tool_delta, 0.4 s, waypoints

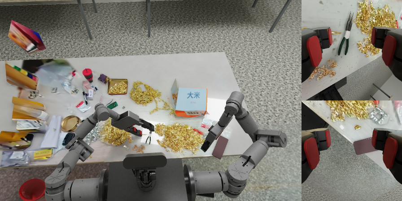R 407 1231 471, 2 100 -1, 72 -1 69, 106. L -40 1318 599, 62 78 1, 78 -62 1, 106. Camera 1380, 0 83 56, 100 0 0

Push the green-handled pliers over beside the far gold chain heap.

R500500500500500500500 L500506493499501500500
